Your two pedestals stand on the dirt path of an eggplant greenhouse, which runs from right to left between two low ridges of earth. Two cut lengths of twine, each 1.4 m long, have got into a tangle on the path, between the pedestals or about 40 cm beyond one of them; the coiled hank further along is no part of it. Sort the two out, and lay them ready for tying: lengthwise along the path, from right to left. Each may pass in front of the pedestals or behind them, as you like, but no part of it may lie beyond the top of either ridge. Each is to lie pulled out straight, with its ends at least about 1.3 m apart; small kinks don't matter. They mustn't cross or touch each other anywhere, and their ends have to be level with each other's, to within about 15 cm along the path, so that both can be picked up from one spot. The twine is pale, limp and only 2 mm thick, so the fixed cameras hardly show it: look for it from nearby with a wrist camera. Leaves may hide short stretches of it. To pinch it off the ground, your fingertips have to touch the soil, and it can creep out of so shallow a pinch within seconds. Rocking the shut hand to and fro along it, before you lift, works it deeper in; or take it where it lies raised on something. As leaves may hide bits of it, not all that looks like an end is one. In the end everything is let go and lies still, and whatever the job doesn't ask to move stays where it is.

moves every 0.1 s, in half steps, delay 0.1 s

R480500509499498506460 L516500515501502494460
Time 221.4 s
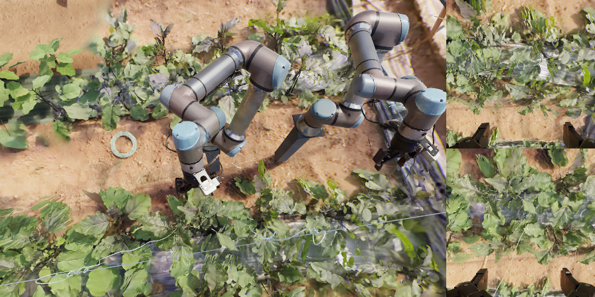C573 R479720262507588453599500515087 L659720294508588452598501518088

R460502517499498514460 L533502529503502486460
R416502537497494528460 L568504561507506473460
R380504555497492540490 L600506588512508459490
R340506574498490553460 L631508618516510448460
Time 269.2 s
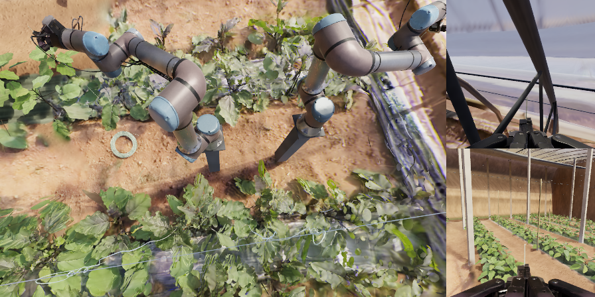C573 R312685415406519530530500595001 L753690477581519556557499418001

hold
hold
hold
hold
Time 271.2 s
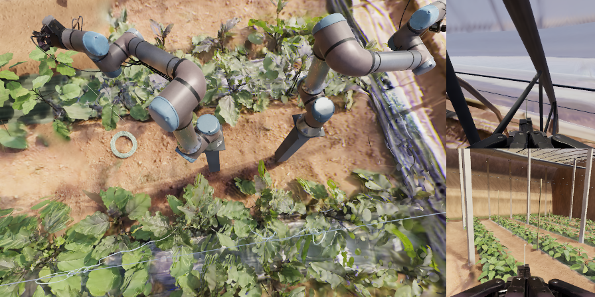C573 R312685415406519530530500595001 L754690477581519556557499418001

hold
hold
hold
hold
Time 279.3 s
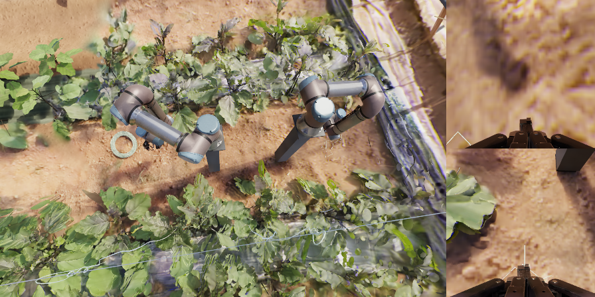C573 R376942388521598504516500401001 L709977441486599498487500599000

hold
hold
hold
hold
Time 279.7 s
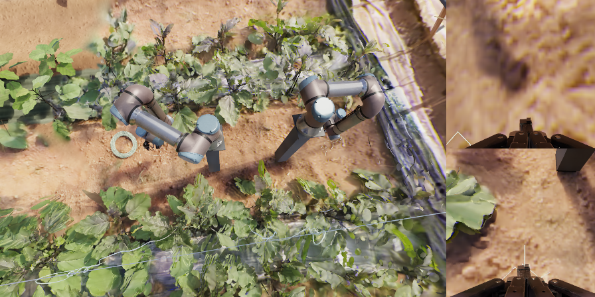C573 R376942388521598504516500401001 L709977441486599498488500599000

hold
hold
hold
hold
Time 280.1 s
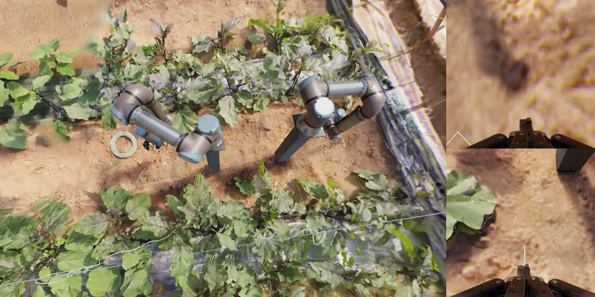C573 R376942388521598504517500401001 L709977441486599498488500599000

hold
hold
hold
hold
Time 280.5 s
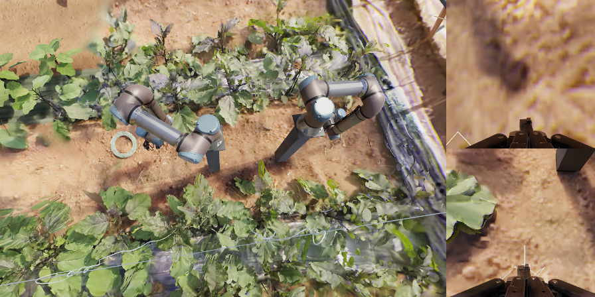C573 R376942388521598504517500401001 L709977441486599498488500599000

hold
hold
hold
hold
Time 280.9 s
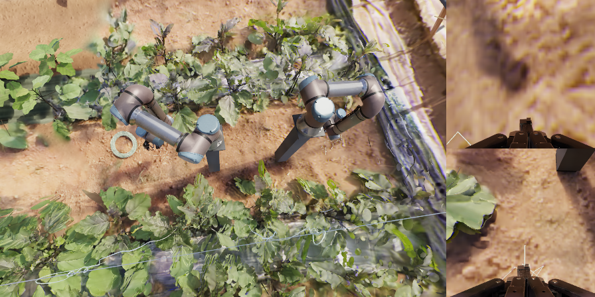C573 R376942388521598504517500401001 L709977441486599498488500599000

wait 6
R506512489500502502499
R511522476501504504499
R524546449501508506499
R537568423501512508499
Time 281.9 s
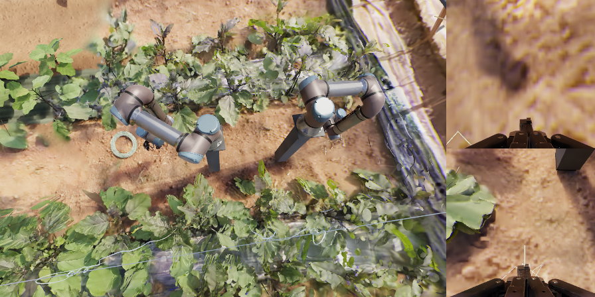C573 R377943387520598504516500401001 L709977441486599498488500599000

R547588401500516510499
R556604382498518512499
R558616374497520514499
R561624371497520514499
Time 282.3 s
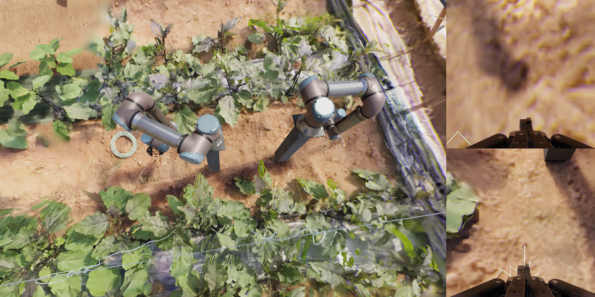C573 R382953377516599503510501400001 L709977441486599498488500599000

R560634375497520514499
R557640378497520516499
R551652389497518516499
R545660399497518516499
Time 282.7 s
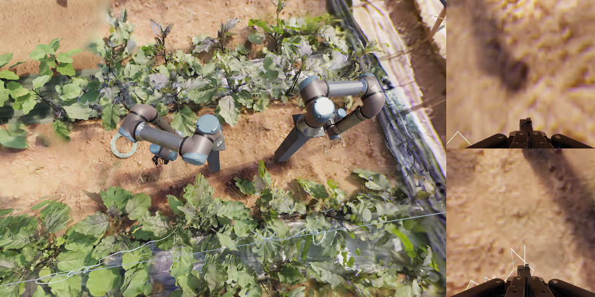C573 R388969362511599501501500400001 L709977441486599498488500599000

R538664416495516515499
R531666431495514513499
R524650446495512513499
R518634457496510511499
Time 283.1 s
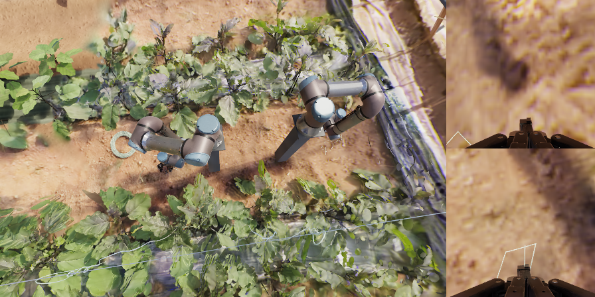C573 R393988351504600499494499400001 L709977441486599498488500599000

R514604468496506509499
R511580476497504506499
R507558483
R506546489
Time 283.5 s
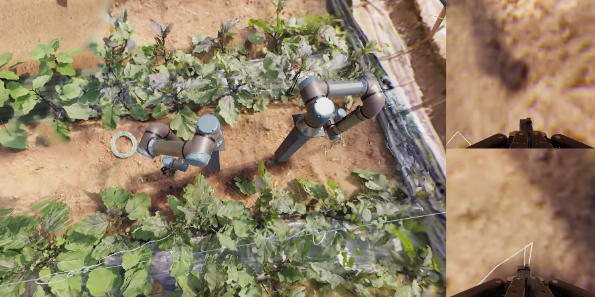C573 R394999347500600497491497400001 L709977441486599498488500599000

R503536492
R503528496
R502522498
R502516498
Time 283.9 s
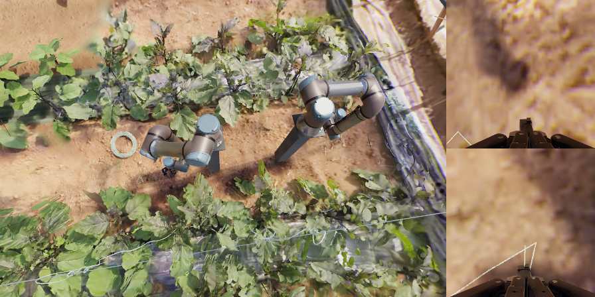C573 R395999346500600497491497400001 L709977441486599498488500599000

R502510498
R502506498
R502504498
hold
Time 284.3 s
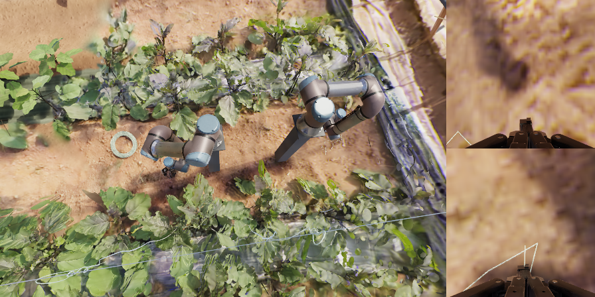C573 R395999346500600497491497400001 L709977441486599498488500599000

hold
hold
hold
hold
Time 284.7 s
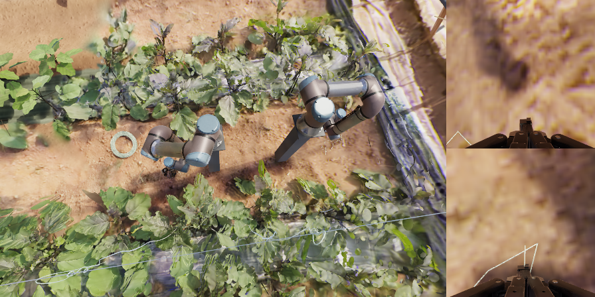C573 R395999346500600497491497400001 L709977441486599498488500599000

hold
hold
hold
R500502500
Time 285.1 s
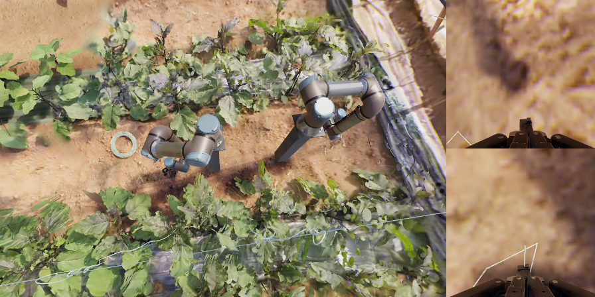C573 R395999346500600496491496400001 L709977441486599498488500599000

R500502500499500484499
R500502500498500467499
R498500502497500453499
R495498503494498442499
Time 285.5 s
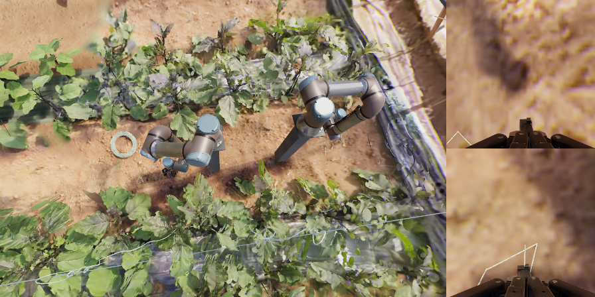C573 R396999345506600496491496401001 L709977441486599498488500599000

R495494503495498438499
R495492503494498434499
R495492503496498465499
R493494503501500494499
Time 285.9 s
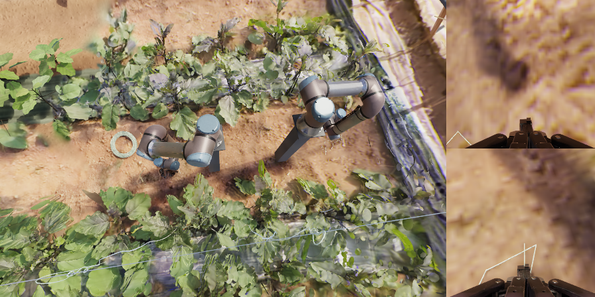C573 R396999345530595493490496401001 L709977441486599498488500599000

R493496503503500525499
R493498503504502543499
R498498502506502554499
R502498500506502558499
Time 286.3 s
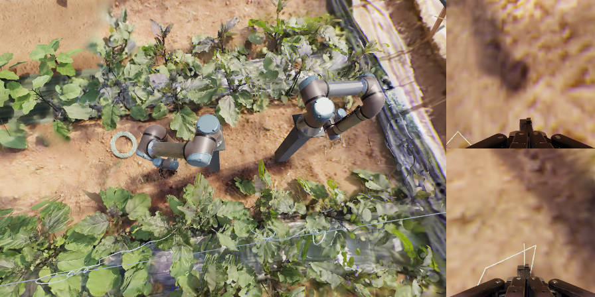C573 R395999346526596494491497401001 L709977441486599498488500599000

R502498500505502560499
R502496500505502560499
R502496500505502560499
R502496500507502560499
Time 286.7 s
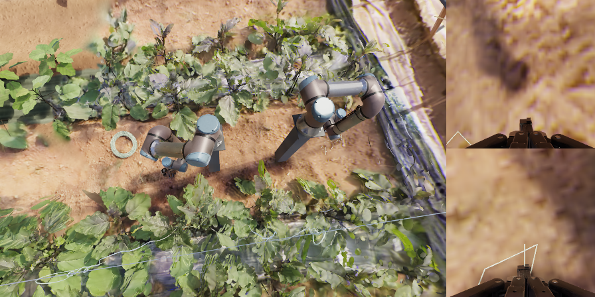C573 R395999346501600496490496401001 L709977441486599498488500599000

R502496500507502560499
R502494500507502560499
R500496500504500531499
R502496500500500502499
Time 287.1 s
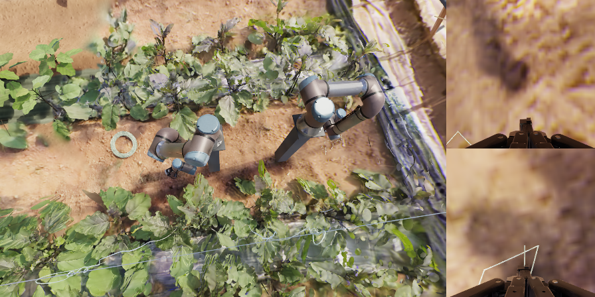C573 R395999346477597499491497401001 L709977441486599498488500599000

R502498500497500475499
R502500500496498457499
R498498502495498448499
R498496502496498442499
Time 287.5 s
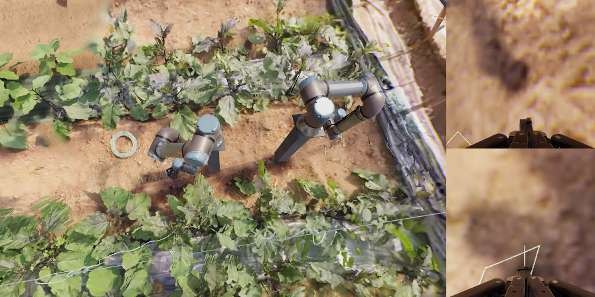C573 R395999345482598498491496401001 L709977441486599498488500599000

R498496502495498440499
R498494502495498440499
R498494502495498440499
R498494502495498440499
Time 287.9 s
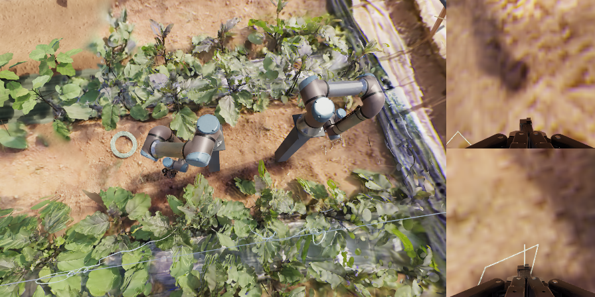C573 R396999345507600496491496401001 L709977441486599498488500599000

R498492502495498438499
R498492502495498438499
R496492501498498469499
R496494501500500498499
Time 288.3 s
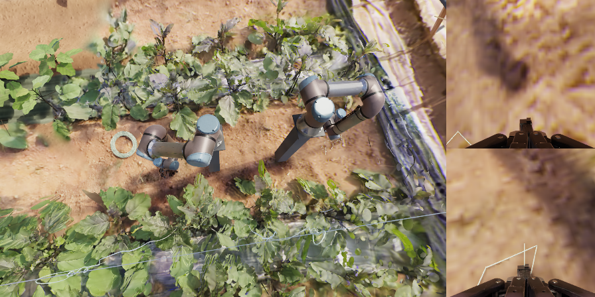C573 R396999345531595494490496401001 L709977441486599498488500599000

R496496501503500525499
R495498503504502543499
R498500502504502554499
R502500500506502558499
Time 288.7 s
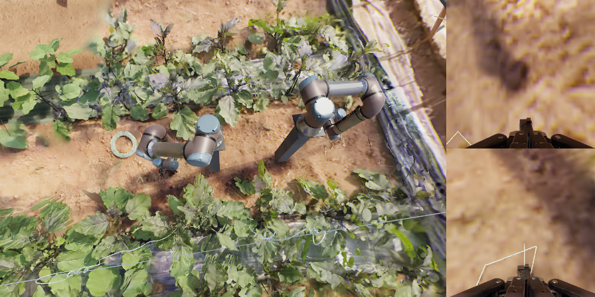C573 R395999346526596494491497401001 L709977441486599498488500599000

R502498500505502560499
R502496500507502560499
R502496500507502560499
R502496500507502560499
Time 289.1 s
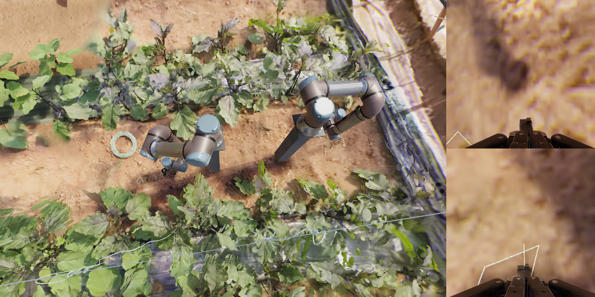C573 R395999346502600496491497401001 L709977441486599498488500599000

R502496500505502562499
R500494500505502562499
R500494500503502547499
R500494500504502531499
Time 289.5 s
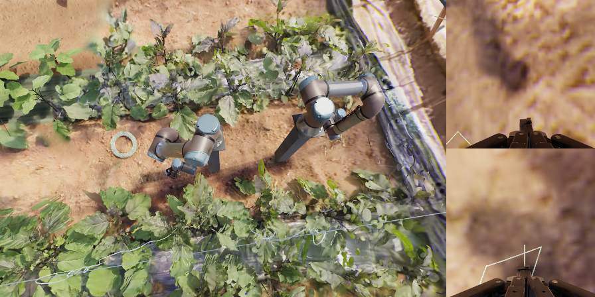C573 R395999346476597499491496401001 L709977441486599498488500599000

R502496500503500519499
R500498500502500509499
hold
hold
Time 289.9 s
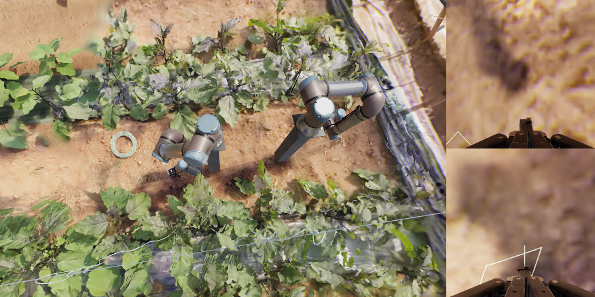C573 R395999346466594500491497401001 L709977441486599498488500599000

hold
hold
hold
hold
hold
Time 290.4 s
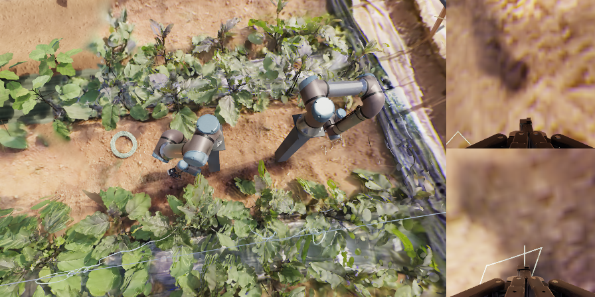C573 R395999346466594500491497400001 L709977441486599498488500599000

hold
hold
hold
hold
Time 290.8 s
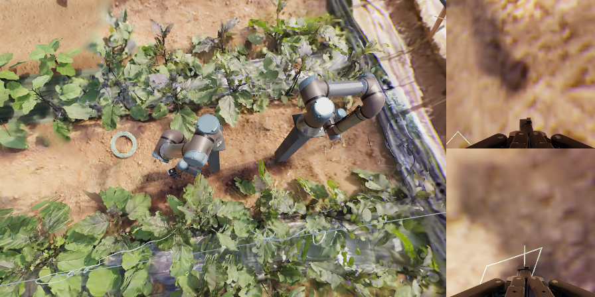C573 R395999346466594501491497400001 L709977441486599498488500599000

hold
hold
hold
hold
hold
